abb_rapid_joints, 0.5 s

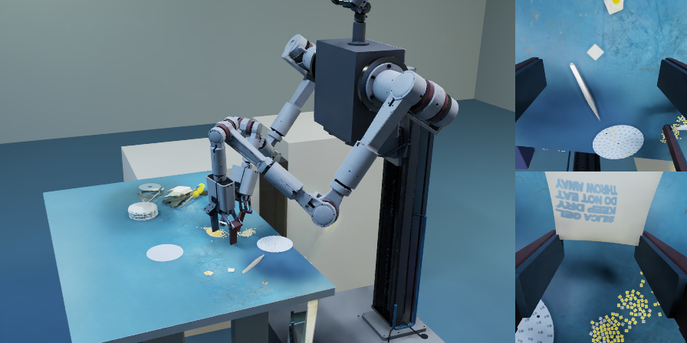R joints 129 -97 -129 -93 16 101 15, 433 21 69, 36 22 -90, 52 -85 0, 53. L joints -122 -96 123 -97 -25 125 -64, 501 185 116, -8 -11 -99, 32 -94 8, 78. Camera 945 1676 883, -32 -88 -34, -94 34 0
T_ROB_R: MoveAbsJ [128.8,-96.8,-129.2,-92.9,15.6,101.4,15.3], vmax, fine, tool0;
T_ROB_R: g_MoveTo 52.7;
T_ROB_L: MoveAbsJ [-121.8,-95.7,122.6,-96.7,-24.6,124.8,-64.0], vmax, fine, tool0;
T_ROB_L: g_MoveTo 78.2;

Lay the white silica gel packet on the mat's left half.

T_ROB_R: MoveAbsJ [128.7,-96.8,-129.1,-93.0,15.5,101.8,15.5], vmax, fine, tool0;
T_ROB_R: g_MoveTo 45.7;
T_ROB_L: MoveAbsJ [-125.8,-101.6,133.9,-87.9,-30.9,120.0,-86.9], vmax, fine, tool0;
